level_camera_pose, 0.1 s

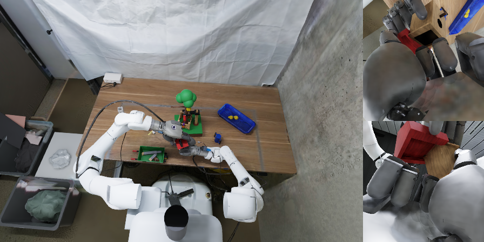R 7 1027 524, -33 -93 17, 93 -29 24, 38, tips -32 -143 236, -30 -191 237, -7 -141 131, 15 -145 126, 32 -145 125. L 15 1027 481, 27 96 6, 93 -28 24, 59, tips -54 127 240, -54 198 240, -17 134 146, 1 139 144, 16 149 121. Camera 1299, 2 86 51, 100 -2 0
R502757381467407517593471524038t500500500i500500500m500500500r500500500l500500500 L504757370527596506593472524059t500500500i500500500m500500500r500500500l500500500

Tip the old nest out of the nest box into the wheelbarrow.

R501756382466407516592471524000 L504757369528596505593472524015
